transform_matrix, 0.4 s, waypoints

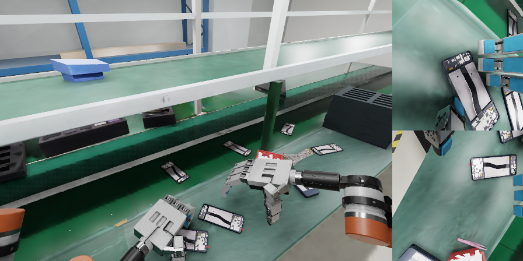R 522 -196 102, -7 -25 -97, -90 -40 17, 141, tips -101 -33 150, -162 -198 128, -135 -219 125, -105 -237 123. L 461 72 19, 12 10 -99, 99 0 12, 46, tips -100 58 140, -113 138 143, -71 127 132, -42 139 125. Base. Camera 122 0 649, 85 2 -52, 1 -100 -2
right matrix: 0.433 -0.899 -0.073 0.522 -0.881 -0.404 -0.247 -0.196 0.193 0.171 -0.966 0.102; gripper: 0.141; thumb: -0.101 -0.033 0.150; index: -0.162 -0.198 0.128; middle: -0.135 -0.219 0.125; ring: -0.105 -0.237 0.123
left matrix: -0.011 0.993 0.116 0.461 0.995 0.000 0.098 0.072 0.097 0.116 -0.988 0.019; gripper: 0.046; thumb: -0.100 0.058 0.140; index: -0.113 0.138 0.143; middle: -0.071 0.127 0.132; ring: -0.042 0.139 0.125
base: 0.000 0.000 0.000

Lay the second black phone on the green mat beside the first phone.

right matrix: 0.433 -0.899 -0.073 0.522 -0.881 -0.404 -0.248 -0.196 0.193 0.171 -0.966 0.102; index: -0.162 -0.198 0.129
left matrix: -0.011 0.993 0.116 0.461 0.995 0.000 0.095 0.072 0.094 0.117 -0.989 0.017; gripper: 0.045; thumb: -0.101 0.058 0.140; middle: -0.071 0.128 0.132
